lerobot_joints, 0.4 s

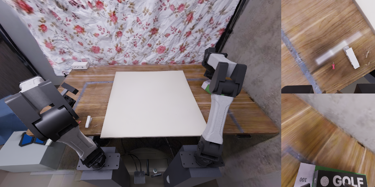R joints -16 132 117 -43 43 21, 474 -496 108, 19 -77 -62, -81 -48 35, 65. L joints 47 89 69 -65 18 78, 200 446 100, 28 -14 -95, -53 -85 -3, 21. Camera -149 37 634, 69 0 -72, -2 -100 -2
{"right_j1.pos": -16.3, "right_j2.pos": 131.6, "right_j3.pos": 116.6, "right_j4.pos": -42.7, "right_j5.pos": 43.0, "right_j6.pos": 20.7, "right_grip.pos": 88, "left_j1.pos": 46.6, "left_j2.pos": 89.0, "left_j3.pos": 69.0, "left_j4.pos": -64.7, "left_j5.pos": 17.5, "left_j6.pos": 77.8, "left_grip.pos": 28}

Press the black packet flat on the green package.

{"right_j1.pos": -13.8, "right_j2.pos": 121.9, "right_j3.pos": 116.3, "right_j4.pos": -52.9, "right_j5.pos": 44.2, "right_j6.pos": 23.6, "right_grip.pos": 89, "left_j1.pos": 46.6, "left_j2.pos": 89.0, "left_j3.pos": 69.0, "left_j4.pos": -64.7, "left_j5.pos": 17.5, "left_j6.pos": 77.8, "left_grip.pos": 29}
